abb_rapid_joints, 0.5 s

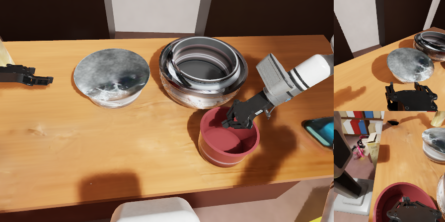R joints 62 63 -88 -39 -80 -115 98, 378 -204 156, -4 60 -80, 99 10 2, 4. L joints -45 -68 50 71 110 103 -153, 497 312 226, 65 -41 -64, -53 -85 0, 62. Camera 17 18 686, 61 -8 -79, -5 -100 6
T_ROB_R: MoveAbsJ [61.6,62.9,-88.2,-38.8,-80.4,-115.0,97.6], vmax, fine, tool0;
T_ROB_R: g_MoveTo 4.2;
T_ROB_L: MoveAbsJ [-45.2,-68.4,50.2,71.4,110.0,102.9,-153.3], vmax, fine, tool0;
T_ROB_L: g_MoveTo 62.0;

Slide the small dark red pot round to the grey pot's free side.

T_ROB_R: MoveAbsJ [54.3,71.6,-88.8,-48.5,-82.4,-107.6,100.0], vmax, fine, tool0;
T_ROB_R: g_MoveTo 3.4;
